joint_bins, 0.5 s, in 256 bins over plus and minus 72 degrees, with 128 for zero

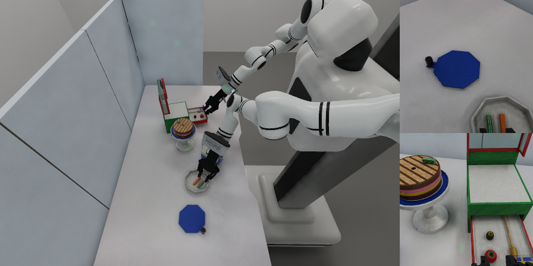R joints -5 86 -124 -116 14 48 34, 346 -248 92, 63 14 -76, 23 -97 1, 28. L joints -85 -129 160 42 128 84 -317, 360 102 47, 36 45 -81, 79 -62 1, 30. Camera 375 431 730, 0 -64 -77, -100 -1 0

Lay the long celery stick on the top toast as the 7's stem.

128 128 128 128 128 128 128 118 129 128 128 128 128 128 128 113
